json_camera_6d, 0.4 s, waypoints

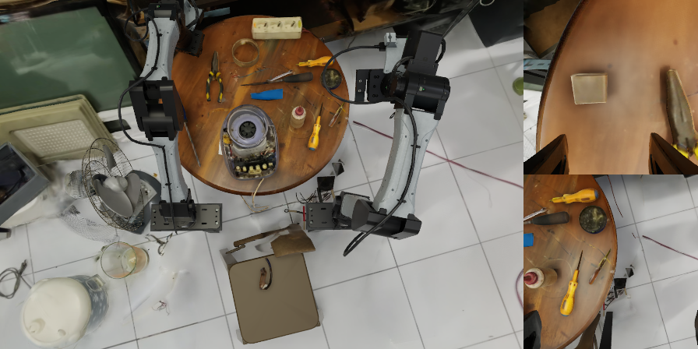R 273 -210 856, -2 -29 96, 100 -2 1, 98. L -214 -383 1125, 9 -3 100, 96 27 -8, 53. Camera 1104, 0 -19 -98
{"right": {"position": [0.273, -0.210, 0.856], "rotation": [-0.021, -0.956, -0.292, 1.000, -0.025, 0.011], "gripper": 0.098}, "left": {"position": [-0.214, -0.383, 1.125], "rotation": [0.271, -0.961, -0.052, 0.959, 0.275, -0.076], "gripper": 0.053}}

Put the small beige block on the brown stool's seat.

{"right": {"position": [0.273, -0.210, 0.856], "rotation": [-0.021, -0.956, -0.292, 1.000, -0.025, 0.011], "gripper": 0.098}, "left": {"position": [-0.223, -0.408, 1.135], "rotation": [0.255, -0.961, -0.106, 0.963, 0.262, -0.057], "gripper": 0.053}}
